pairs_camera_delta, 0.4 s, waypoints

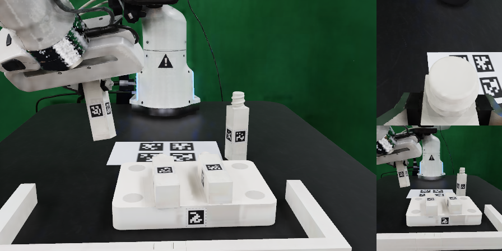R -156 -65 641, 20 43 88, 98 -15 -15, 30. Camera 261, 1 -96 -28

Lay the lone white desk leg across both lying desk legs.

position x=+36 y=-10 z=-38 rotation rx=-18.7 ry=-11.3 rz=-21.3 grip=-30
